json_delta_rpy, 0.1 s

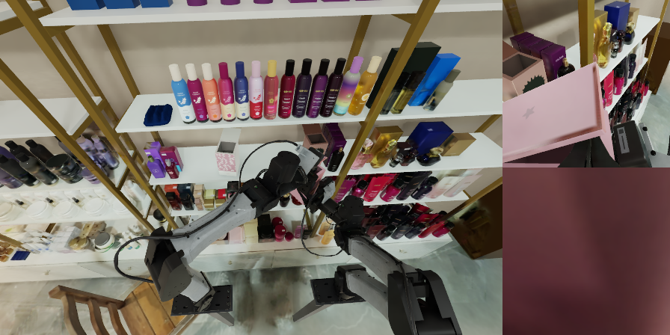R 310 -150 114, 82 57 0, 57 -82 0, 52. L 280 -144 254, 55 -79 -27, -82 -57 0, 0. Camera -124 72 735, 66 -3 -75, -6 -100 -2

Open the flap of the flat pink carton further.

{"right": {"grip": 0.39}, "left": {"position": {"x": 8.4, "y": 5.9, "z": 10.0}, "rotation": {"roll": 0.1, "pitch": 0.1, "yaw": -0.1}}}
